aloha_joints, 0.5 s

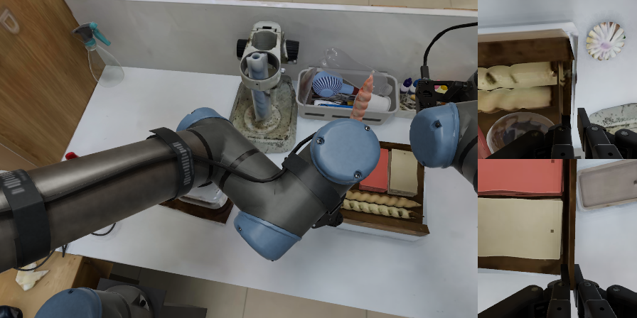R joints -74 -87 -122 -62 95 -74, 434 -293 132, -3 8 -100, 100 -2 -4, 5. L joints -128 -93 -121 -43 102 -213, 348 -66 132, 30 3 -95, 7 100 6, 10. Camera 74 -14 753, 42 16 -89, 17 -98 -9
[-2.237, -1.631, -2.116, -0.750, 1.779, -3.719, 0.12, -1.287, -1.518, -2.123, -1.080, 1.665, -1.286, 0.06]

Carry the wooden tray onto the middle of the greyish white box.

[-2.240, -1.645, -2.126, -0.727, 1.780, -3.721, 0.00, -1.288, -1.528, -2.135, -1.055, 1.665, -1.288, 0.00]
